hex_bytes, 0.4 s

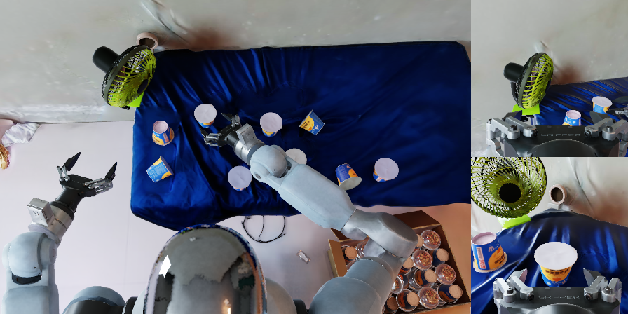R -72 1107 615, -56 46 69, 77 0 63, 87. L -355 950 421, 27 31 91, 96 -2 -28, 104. Camera 1159, 0 91 41, 100 0 0

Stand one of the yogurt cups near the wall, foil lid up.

8008038E68038017FF2C9800800800800800800000
